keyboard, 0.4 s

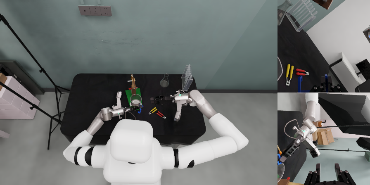R 106 889 482, -99 17 1, -17 -99 1, 33. L 36 1063 525, 96 7 27, 21 -82 -54, 5. Camera 1243, 1 85 52, 100 -2 0

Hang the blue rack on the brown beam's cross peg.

L> a20 r19 w8 k13 l11 x5
